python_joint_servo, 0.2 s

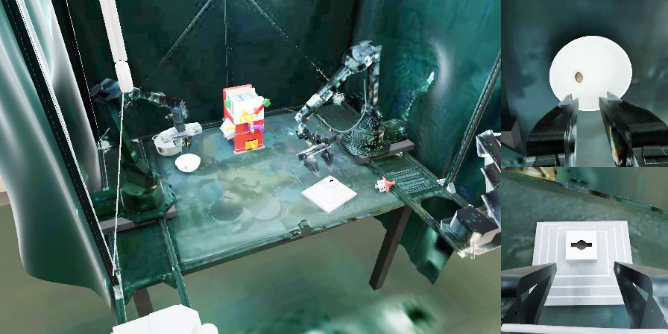R joints 3 11 30 47 69 -129, -157 -163 95, -68 -20 -71, -28 96 0, 55. L joints 42 -11 45 1 53 -56, 164 275 89, 3 -3 -100, 10 -99 4, 20. Camera -1021 484 936, 73 -30 -62, -38 -93 0
right.servo_j([0.049, 0.197, 0.519, 0.827, 1.196, -2.252])
right.gripper.move(0.055)
left.servo_j([0.728, -0.193, 0.787, 0.009, 0.925, -0.972])
left.gripper.move(0.020)

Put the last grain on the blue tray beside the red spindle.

left.servo_j([0.736, -0.140, 0.811, 0.013, 0.897, -0.983])
